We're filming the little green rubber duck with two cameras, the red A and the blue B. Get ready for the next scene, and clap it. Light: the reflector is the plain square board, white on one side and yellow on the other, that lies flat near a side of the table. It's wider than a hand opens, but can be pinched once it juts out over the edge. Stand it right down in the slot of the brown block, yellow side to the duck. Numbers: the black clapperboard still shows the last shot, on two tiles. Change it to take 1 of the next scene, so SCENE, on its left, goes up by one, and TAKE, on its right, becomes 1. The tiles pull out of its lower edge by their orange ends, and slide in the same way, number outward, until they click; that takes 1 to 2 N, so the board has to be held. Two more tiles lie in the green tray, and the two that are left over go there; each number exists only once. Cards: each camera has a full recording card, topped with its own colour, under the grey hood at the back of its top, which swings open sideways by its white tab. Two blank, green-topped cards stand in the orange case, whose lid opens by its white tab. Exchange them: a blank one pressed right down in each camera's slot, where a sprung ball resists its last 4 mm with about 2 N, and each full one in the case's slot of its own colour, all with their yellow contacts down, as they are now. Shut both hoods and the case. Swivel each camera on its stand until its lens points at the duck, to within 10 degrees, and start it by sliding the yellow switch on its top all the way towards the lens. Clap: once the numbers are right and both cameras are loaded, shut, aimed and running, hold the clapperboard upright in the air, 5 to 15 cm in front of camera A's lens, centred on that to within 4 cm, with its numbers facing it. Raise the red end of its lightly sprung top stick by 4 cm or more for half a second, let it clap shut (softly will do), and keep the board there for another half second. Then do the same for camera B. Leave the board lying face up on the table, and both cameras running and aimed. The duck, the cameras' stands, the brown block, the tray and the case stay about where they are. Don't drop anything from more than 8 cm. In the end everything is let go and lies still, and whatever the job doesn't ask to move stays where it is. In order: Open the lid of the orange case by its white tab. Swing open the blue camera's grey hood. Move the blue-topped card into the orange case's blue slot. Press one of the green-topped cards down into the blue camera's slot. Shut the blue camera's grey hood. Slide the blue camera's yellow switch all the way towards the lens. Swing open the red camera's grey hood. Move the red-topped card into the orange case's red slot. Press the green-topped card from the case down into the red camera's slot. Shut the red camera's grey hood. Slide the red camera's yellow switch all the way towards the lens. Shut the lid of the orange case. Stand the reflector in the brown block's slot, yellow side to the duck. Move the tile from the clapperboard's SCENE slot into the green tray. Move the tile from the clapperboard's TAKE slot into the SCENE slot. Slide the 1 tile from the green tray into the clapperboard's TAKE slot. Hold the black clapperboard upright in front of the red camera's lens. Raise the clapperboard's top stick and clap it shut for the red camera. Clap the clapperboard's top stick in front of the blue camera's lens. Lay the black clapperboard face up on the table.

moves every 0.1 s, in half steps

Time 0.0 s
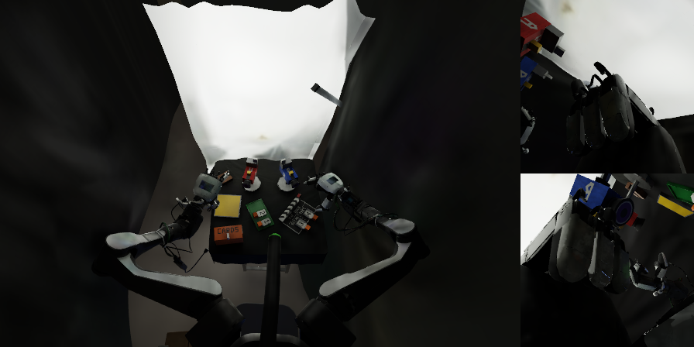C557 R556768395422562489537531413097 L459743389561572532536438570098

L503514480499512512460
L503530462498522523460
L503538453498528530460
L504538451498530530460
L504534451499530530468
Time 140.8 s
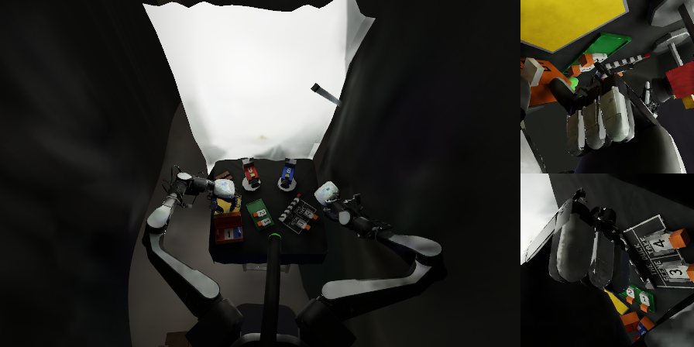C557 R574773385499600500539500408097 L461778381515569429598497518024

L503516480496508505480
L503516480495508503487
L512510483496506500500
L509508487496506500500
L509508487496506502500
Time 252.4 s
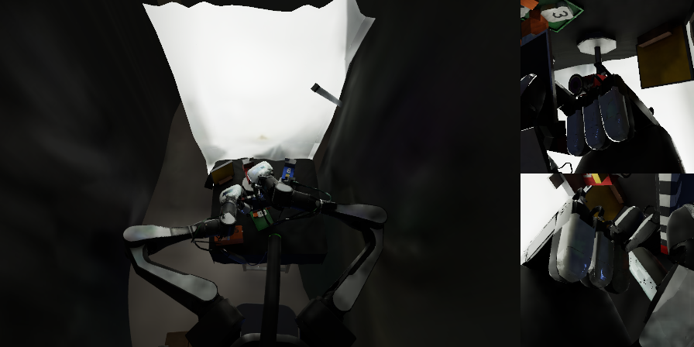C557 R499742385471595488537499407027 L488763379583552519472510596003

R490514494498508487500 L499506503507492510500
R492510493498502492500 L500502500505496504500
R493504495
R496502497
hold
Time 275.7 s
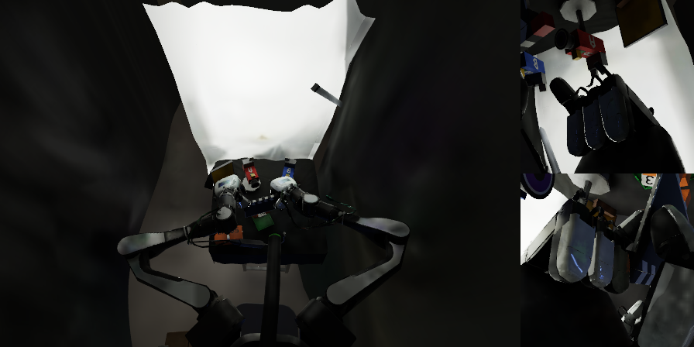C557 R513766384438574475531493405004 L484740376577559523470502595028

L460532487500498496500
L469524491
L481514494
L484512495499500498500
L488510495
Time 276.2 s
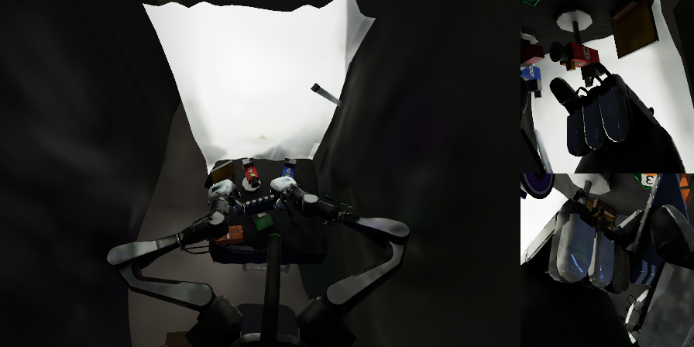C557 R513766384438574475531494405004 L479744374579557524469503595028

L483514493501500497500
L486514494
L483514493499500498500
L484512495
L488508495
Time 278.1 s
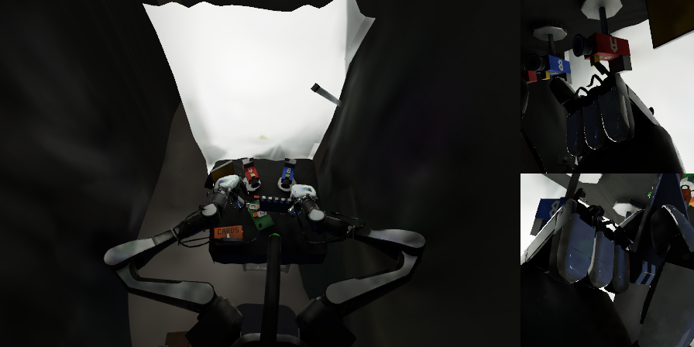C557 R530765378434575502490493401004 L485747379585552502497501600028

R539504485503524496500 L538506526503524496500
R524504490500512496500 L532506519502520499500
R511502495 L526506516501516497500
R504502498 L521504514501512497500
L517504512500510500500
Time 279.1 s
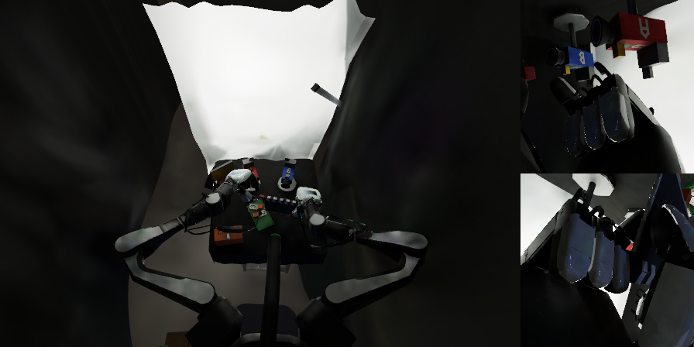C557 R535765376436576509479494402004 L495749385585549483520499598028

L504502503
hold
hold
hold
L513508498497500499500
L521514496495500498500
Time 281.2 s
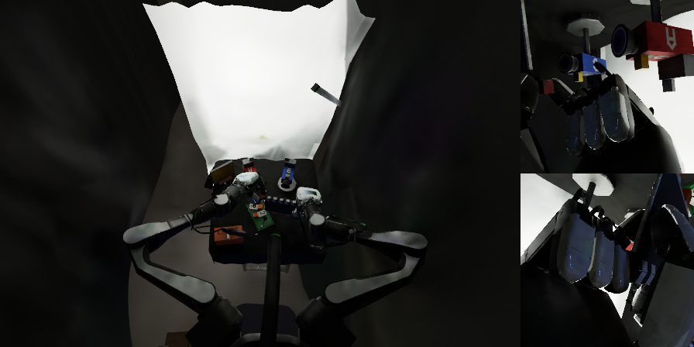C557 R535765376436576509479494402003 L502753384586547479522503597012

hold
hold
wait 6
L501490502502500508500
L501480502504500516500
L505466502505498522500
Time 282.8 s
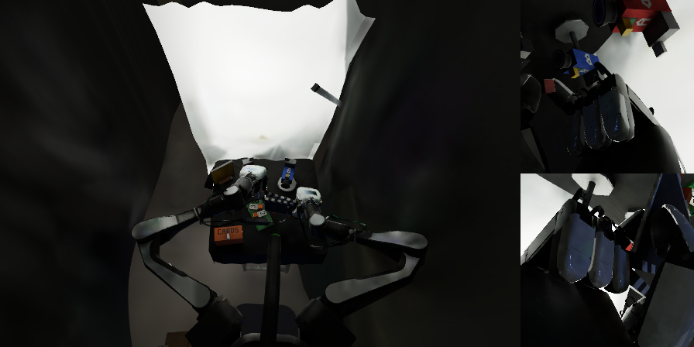C557 R535765376436576509479494402003 L503743384566573482522504597010

L513476498503500514500
L508488498
L504496498
hold
hold
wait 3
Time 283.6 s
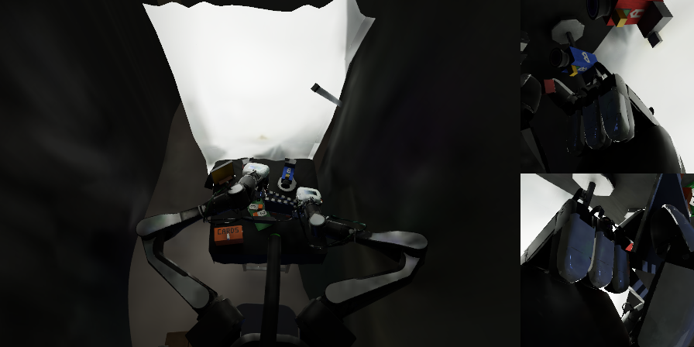C557 R535765376436576509479494402003 L504741384562576483522504597010

L502498499501500497525
L500498500499500498525
L498500501500500500518
L500502500500500500511
L498502501500500500508
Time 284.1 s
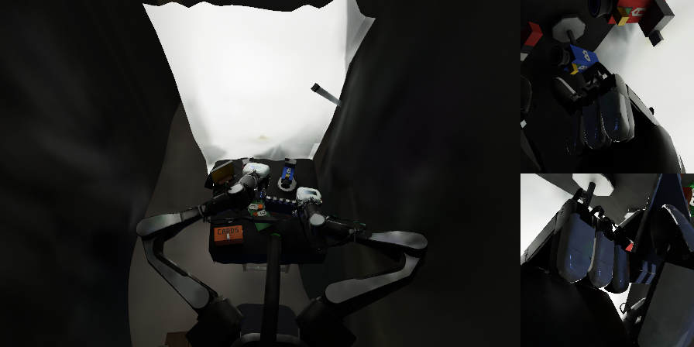C557 R535765376436576509479494402003 L504740384563576483522504597025

L498502501500500500506
L500500500500500500506
L500502500500500500505
L500502500500500500505
L500500500500500500505
L500500500500500500505
L500498500486502503505
L503496501471502506500
L508490503462500506500
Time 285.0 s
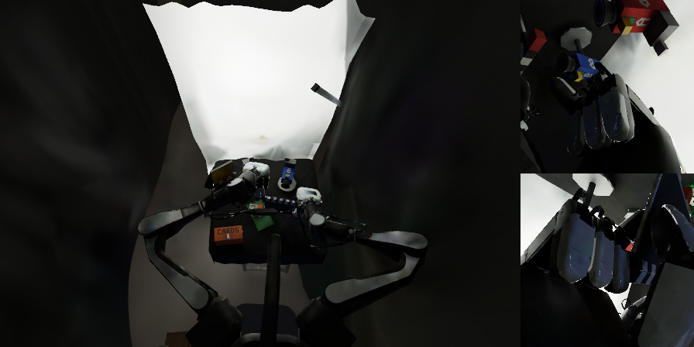C557 R535765376436576509479494402003 L503741384560575473523516596026

L513488503462502504500
L513490500460502505500
L512490501460502505500
L512490501460502505500
L513490500460502505500
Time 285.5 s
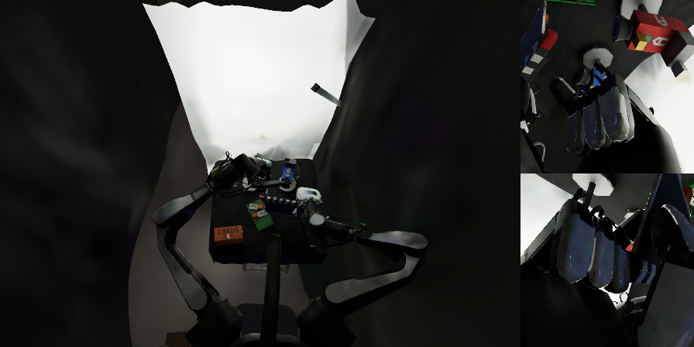C557 R535765376436576509479494402003 L504739384555567450524544587026

L513490498461502507500
L513490498461502507500
L513490500462502506500
L512492501461502507500
L511494499475502504500
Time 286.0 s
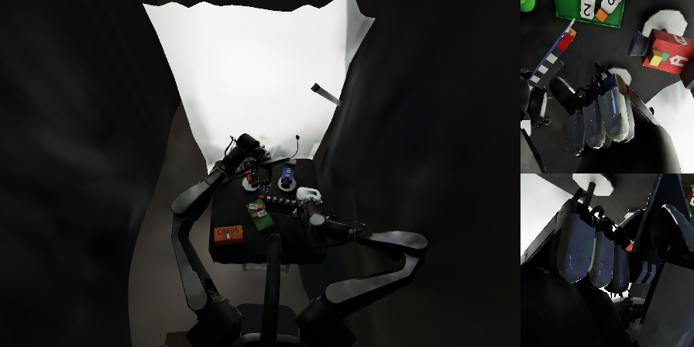C557 R535765376436576509479494402003 L505737385550550429523571567026

L510498497489500501500
L505500497
hold
hold
hold
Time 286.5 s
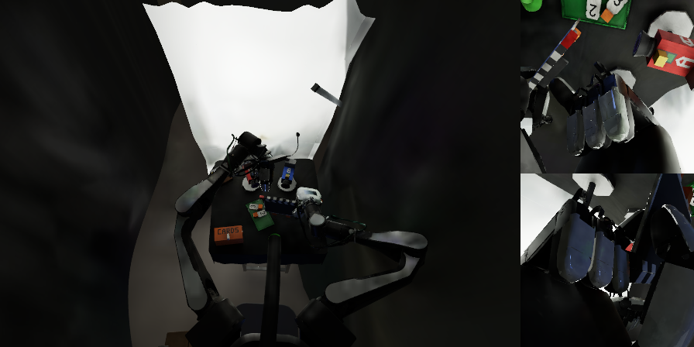C557 R535765376436576509479494402003 L506737385549548428523573565026

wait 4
R495492498512494494500
R488484499525486487500
R484482495529480483500
R483484493529480483500
R484484495529482483500
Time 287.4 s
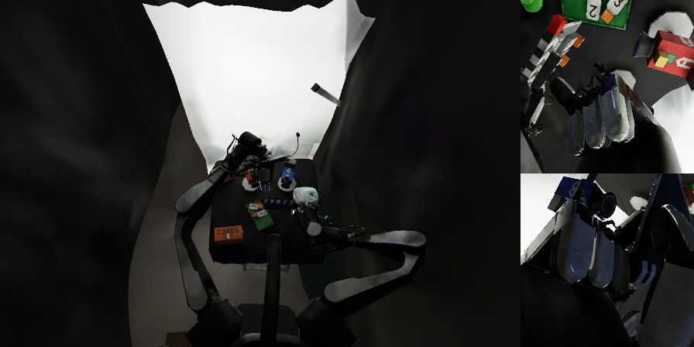C557 R533761377443580519491517402003 L506737385549548428523573564026

R481484494529482483500
R481484494530480485500 L504516495
R481486494529482485500 L508530494
R490492494519488488500 L506526495
R491494496513490491500 L504522495
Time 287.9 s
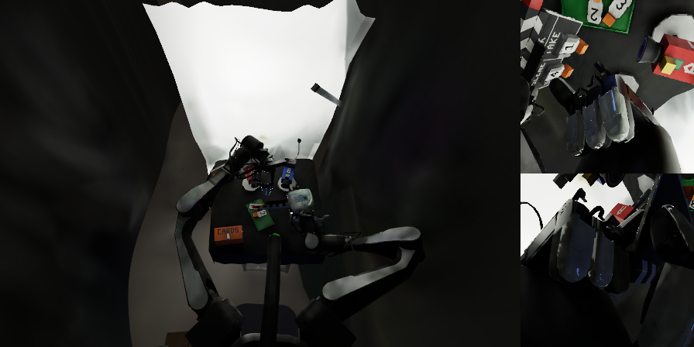C557 R530758376449581530507538408003 L507741384548548427523574564026

R492492497514490493500 L503520496
R493492499516492492500 L504520498
R494494496512494494500 L503518496
R494496496509496495500 L504510498
R492492497512492494500 L502504499
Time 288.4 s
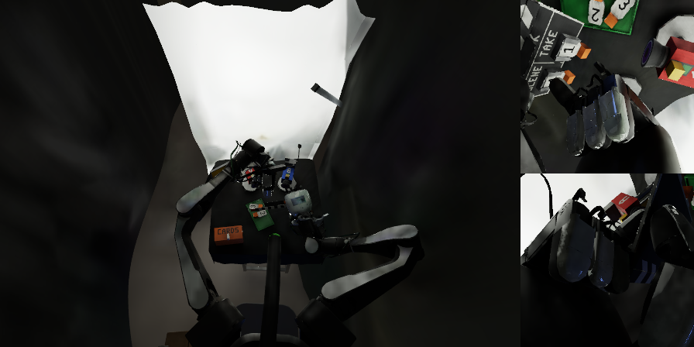C557 R529756376452580535515547413003 L508745383549548427523574564026

R490490498518490491500
R490488498520488490500
R493494499512492494500
R498498501505498497500
hold
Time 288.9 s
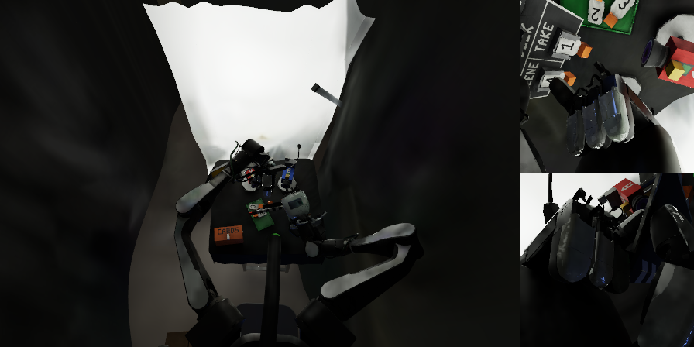C557 R527754376453579540523555419003 L508745383549548427523573564026

hold
hold
hold
hold
hold
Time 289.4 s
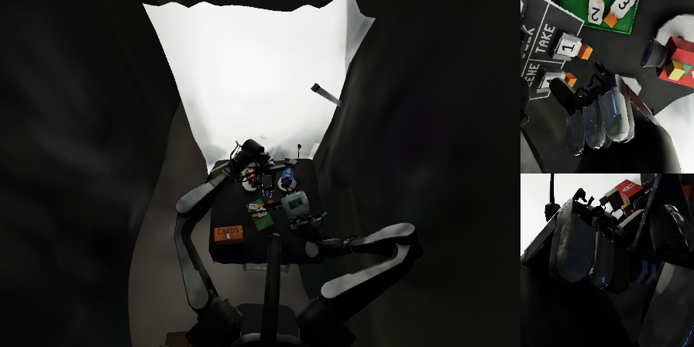C557 R527754376453579541523555420003 L508745383549548427523573564027

hold
L503506483496504505496
L505510470494506505500
L504508473494506505500
L504508478496504502500
L503510480
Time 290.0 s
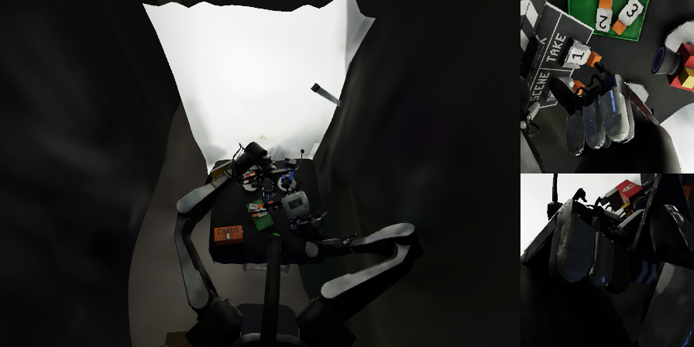C557 R527754376454579541523555420003 L509747378546547425523576561027

L503512480
L501508488
L500506491
L502506490
L503510487
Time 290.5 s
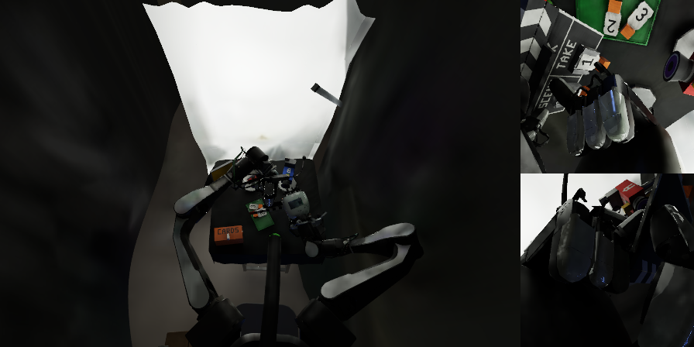C557 R527754376454579541523555420003 L510748375546546424524576561027

L503510487
L501508493
L500504496
L500502500
hold
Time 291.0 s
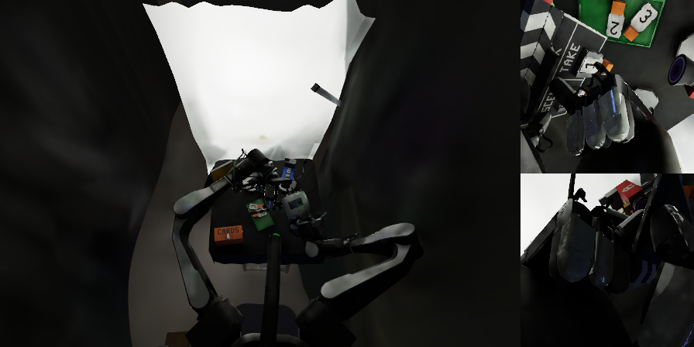C557 R527754376454579541523555420003 L510749373546546424524576561026

hold
L499502498499502503476
L500502496498502501476
L500500496500500500485
hold
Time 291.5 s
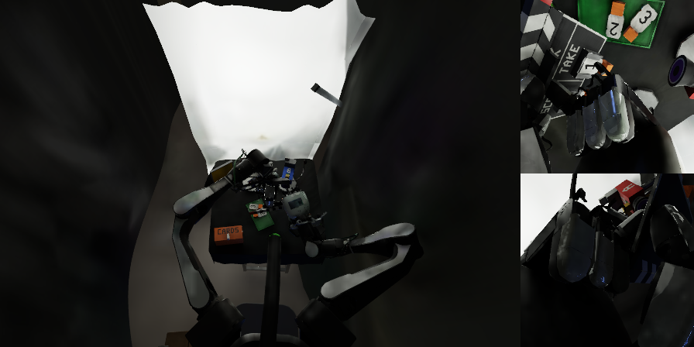C557 R527754376453579541523555419003 L510750373545547424523576561005

hold
hold
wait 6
R500500500500500500534
R500500500500500500534
R500500500500500500526
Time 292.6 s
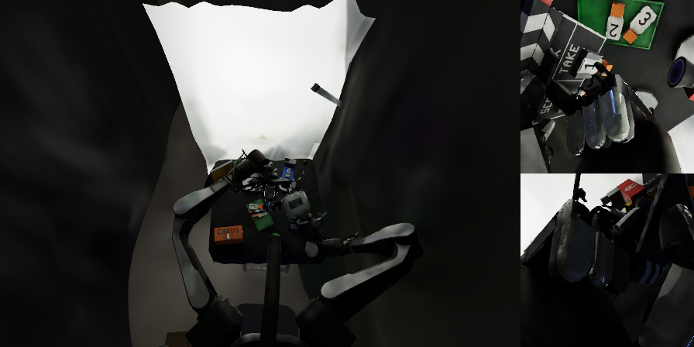C557 R527753376453578541522556420016 L510750373545547424523576561005

R499504498497500499516
R499504498497500499510
R499502498499500498507
R499502498500500500506
R499502498500500500505
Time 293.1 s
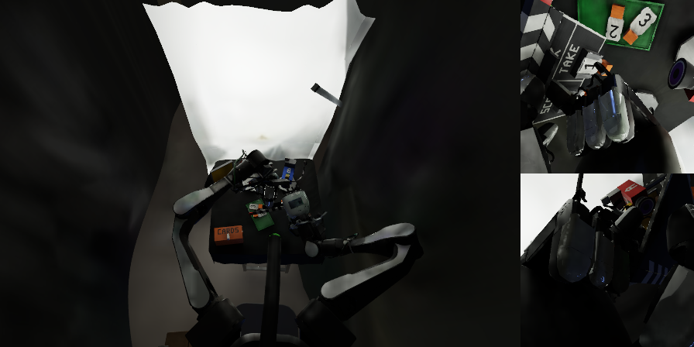C557 R527753376454578542522556420027 L510751373545547424523576561005

R499502498500498500505
R499500498500498500505
R501500502500500500505
R523484493
R544468485
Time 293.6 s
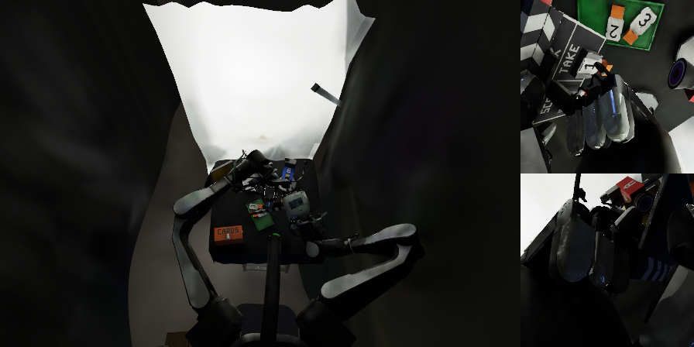C557 R527752375452578540523555420027 L510751373545547424523576561005

R566456484500508491500
R579454491499514485500
R568466501495522482500
R557476511494526476500
R542482512488524477500 L512514501513510498500
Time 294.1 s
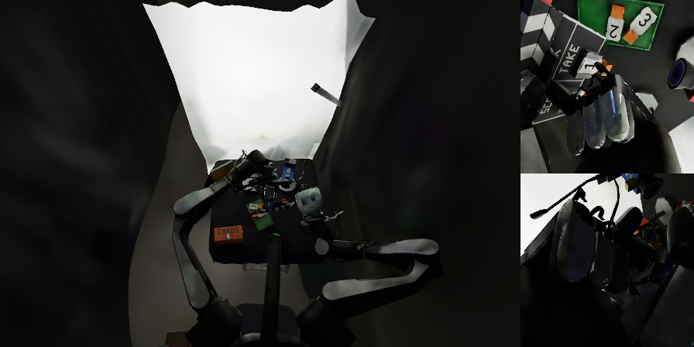C557 R543746375471585544519550415027 L510751373545547424523576561005

R532484511485518479500 L521528503525520496500
R531484513483514480500 L530536501531526495500
R532484515480512479500 L529538499531526495500
R539484519477510480500 L527538500533526494500
R539482520475506481500 L525538501533526494500
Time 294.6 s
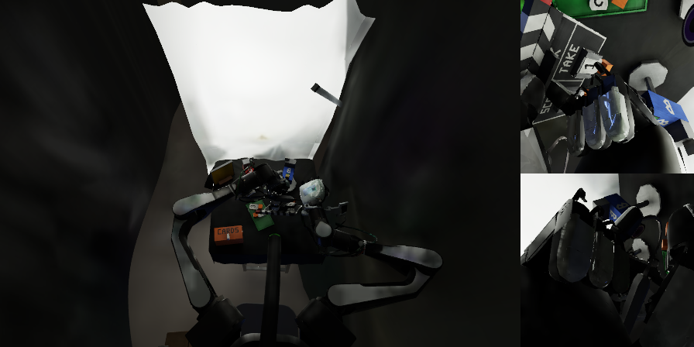C557 R554743377500595530519529406027 L516757373533563430538559571005

R545482522472500485500 L525538501533526494500
R548482523470496489500 L527538500533524494500
R556482526470490499500 L528538502533526494500
R564480528471488508500 L526536503533526494500
R572482526480486522500 L528536502533526494500
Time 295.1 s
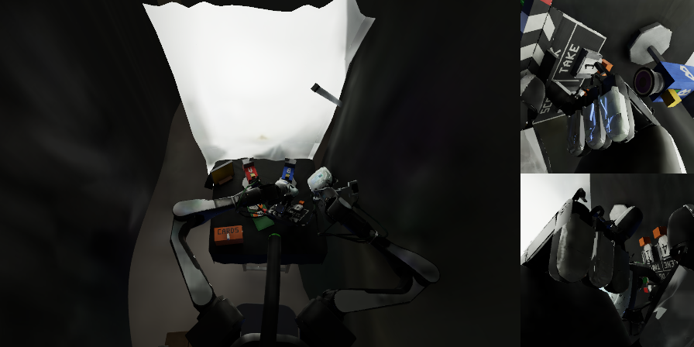C557 R567739382513599504535499406027 L523767374523580445557535575005

R571484525487484531500 L525536501533526494500
R551492512495494525500 L516522501521518498500
R530498505497506517500 L516522501521518498500
R511502499498504505500 L522528504529522494500
L527532500531526495500
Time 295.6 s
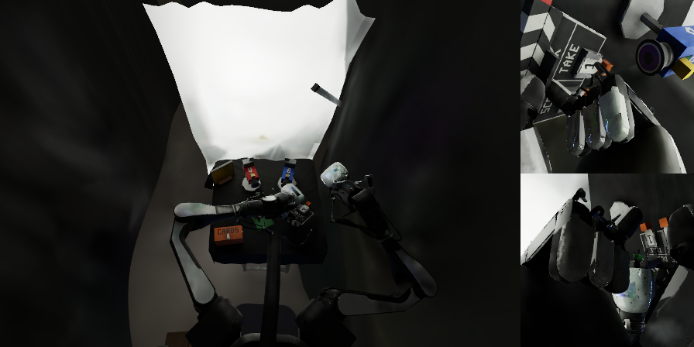C557 R575738384501600499540499408027 L528773375519590460569516570005

L521532496526524498500
L516524501522518500500
L513512500515512499500
L513508500513510498500
L513510498513510498500
